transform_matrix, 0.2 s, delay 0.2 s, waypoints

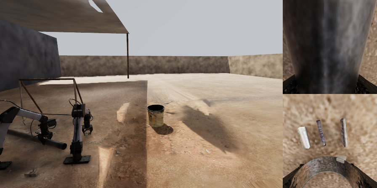R 391 -282 23, 2 6 -100, 34 -94 -5, 60. L 268 68 26, -3 1 -100, 88 -47 -3, 53. Camera -1023 -695 785, 97 -12 -23, -12 -99 0
right matrix: 0.941 0.337 0.018 0.391 0.336 -0.940 0.057 -0.282 0.036 -0.047 -0.998 0.023; gripper: 0.060
left matrix: 0.468 0.883 -0.030 0.268 0.884 -0.468 0.008 0.068 -0.007 -0.030 -1.000 0.026; gripper: 0.053

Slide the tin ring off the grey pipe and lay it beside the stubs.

right matrix: 0.940 0.339 0.043 0.394 0.335 -0.940 0.070 -0.282 0.064 -0.051 -0.997 0.022; gripper: 0.094
left matrix: 0.464 0.886 -0.010 0.268 0.886 -0.464 -0.002 0.067 -0.007 -0.007 -1.000 0.023; gripper: 0.070
